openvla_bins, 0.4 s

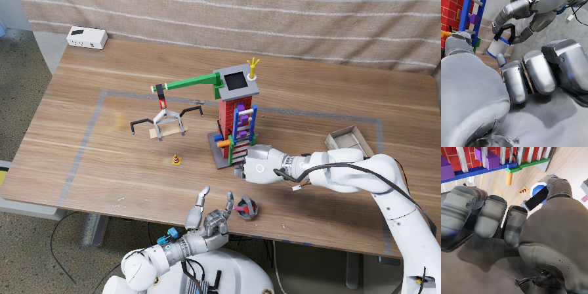R 87 56 985, -5 -14 99, 97 24 8, 41, tips -52 -137 235, -50 -190 235, -20 -143 134, 1 -143 131, 21 -149 124. L -6 121 980, 27 -96 -4, 96 26 14, 49, tips -70 137 220, -69 196 221, -32 149 122, -11 151 120, 9 156 112. Camera 1116, 0 -48 -88

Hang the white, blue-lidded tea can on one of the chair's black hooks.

98 132 116 134 113 103 0 128 128 128 128 128 128 128 128 128 128 128 128 128 128 128 128 128 128 128 128 128 137 128 127 128 128 128 128 128 128 128 128 128 128 128 128 128
